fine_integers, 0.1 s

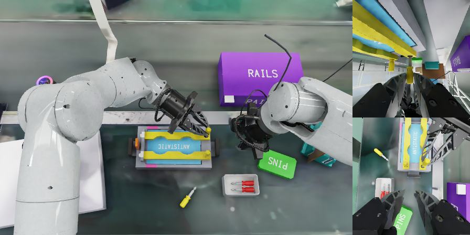R 328 -185 134, 0 26 -96, 100 2 0, 27. L 373 -94 97, -44 -78 -44, 87 -49 0, 14. Camera 96 -2 859, 38 0 -92, 1 -100 1
32800,-18455,13445,-20599,-20949,-2780,2731,37296,-9396,9726,19763,11538,-12303,1428

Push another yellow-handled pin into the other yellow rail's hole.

32788,-18452,13445,-20590,-20936,-2790,2804,37290,-9438,9198,19784,11540,-12286,0
